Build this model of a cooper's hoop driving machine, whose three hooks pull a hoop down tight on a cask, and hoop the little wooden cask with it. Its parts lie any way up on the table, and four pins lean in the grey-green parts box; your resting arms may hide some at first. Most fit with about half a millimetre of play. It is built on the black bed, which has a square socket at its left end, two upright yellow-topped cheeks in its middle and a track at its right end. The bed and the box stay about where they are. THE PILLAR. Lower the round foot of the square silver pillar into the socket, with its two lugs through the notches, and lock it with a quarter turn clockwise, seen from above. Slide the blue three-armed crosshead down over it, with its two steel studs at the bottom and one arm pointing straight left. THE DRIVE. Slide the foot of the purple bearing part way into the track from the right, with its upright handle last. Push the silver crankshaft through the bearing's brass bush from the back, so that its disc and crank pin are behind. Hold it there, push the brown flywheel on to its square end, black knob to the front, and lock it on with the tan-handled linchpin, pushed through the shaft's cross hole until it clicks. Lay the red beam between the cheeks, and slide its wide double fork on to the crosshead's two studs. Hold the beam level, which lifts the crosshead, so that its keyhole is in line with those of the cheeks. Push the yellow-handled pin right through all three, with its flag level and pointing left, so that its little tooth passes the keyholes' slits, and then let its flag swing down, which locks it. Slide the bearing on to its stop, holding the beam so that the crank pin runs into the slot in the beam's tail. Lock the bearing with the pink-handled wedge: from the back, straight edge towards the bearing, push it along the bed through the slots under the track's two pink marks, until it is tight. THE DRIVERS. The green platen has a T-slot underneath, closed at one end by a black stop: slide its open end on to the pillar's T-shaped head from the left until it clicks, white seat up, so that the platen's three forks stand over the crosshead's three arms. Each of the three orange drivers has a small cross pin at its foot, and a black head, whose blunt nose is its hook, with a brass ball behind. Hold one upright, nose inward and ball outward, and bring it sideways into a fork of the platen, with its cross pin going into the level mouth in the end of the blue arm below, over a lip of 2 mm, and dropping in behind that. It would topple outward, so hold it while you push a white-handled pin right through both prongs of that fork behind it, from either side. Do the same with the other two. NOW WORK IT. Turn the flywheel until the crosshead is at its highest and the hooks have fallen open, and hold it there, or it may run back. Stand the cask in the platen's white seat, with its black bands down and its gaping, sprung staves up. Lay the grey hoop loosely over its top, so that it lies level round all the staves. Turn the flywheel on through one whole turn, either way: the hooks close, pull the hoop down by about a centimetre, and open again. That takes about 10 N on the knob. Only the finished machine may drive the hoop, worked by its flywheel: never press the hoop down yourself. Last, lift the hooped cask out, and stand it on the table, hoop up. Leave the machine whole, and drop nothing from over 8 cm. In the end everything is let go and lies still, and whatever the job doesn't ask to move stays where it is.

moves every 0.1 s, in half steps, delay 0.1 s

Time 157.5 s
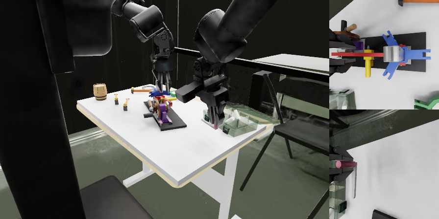C523 R543582414521597510452501588014e543462354 L498572469507597475596501529021e444482530

R489484547500462503490
R490490544500462503490
R491492543498462501490e522484555
R488496545498460501490e522484563
R490500544500460500490
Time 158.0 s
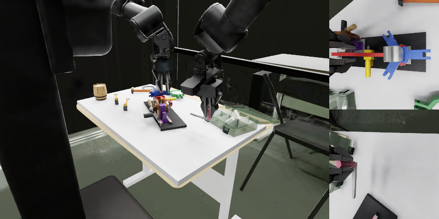C523 R539579424513598514425501566014e548459364 L498572469507597475596501529021e444482530

R490504544501462502490
R487504541501462502490
R488506542500460500490
R486508542502460499490
R486512542503462500490
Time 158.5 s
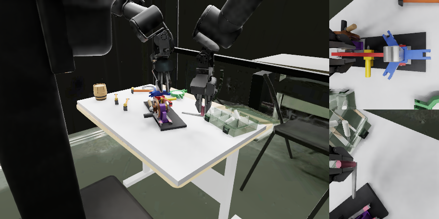C523 R534580436505598519405499532014e551458380 L498572469507597475596501529021e444482530

R485514538503462500490
R485518538503462500490
R481522533503462500490
R490514517502478499490
R491514511502482499490e496500532
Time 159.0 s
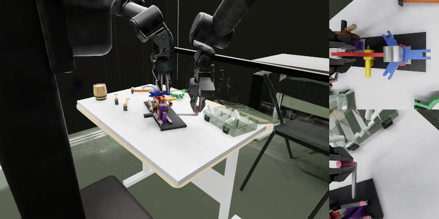C523 R531584446498597523400498500014e551459392 L498572469507597475596501529021e444482530

R490518514502478499490e495502535
R490516517502476499490
R495510511502486499490
R495510503503490500490
R493512505503488500490
